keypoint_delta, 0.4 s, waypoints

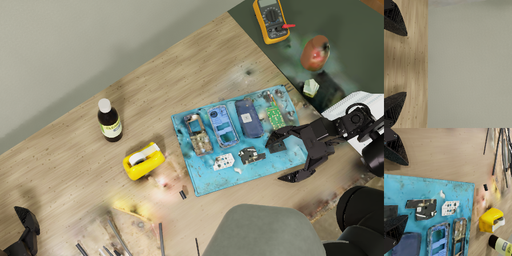R 211 964 354, -72 67 -16, -30 -10 95, 85. L -454 887 192, -59 30 75, 79 0 62, 92. Camera 975, 0 90 43, 100 0 0

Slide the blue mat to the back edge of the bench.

R500504501498501504501501495
